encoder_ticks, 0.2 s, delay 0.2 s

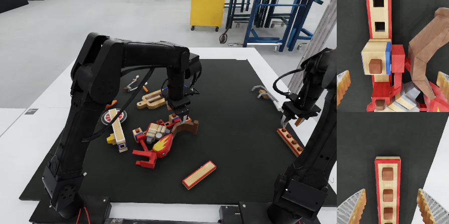R joints -25 113 81 -56 0 -38, 326 -450 69, 2 -1 -100, 19 -98 2, 50. L joints -42 126 108 -69 -2 17, 333 -2 102, 6 -1 -100, -85 -52 -5, 89. Camera -195 -3 566, 75 4 -66, 4 -100 -1
1758,3333,2965,1407,2047,1617,50,1569,3477,3281,1262,2021,2238,89

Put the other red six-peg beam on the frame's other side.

1760,3357,2908,1477,2050,1620,51,1567,3494,3225,1338,2017,2236,88
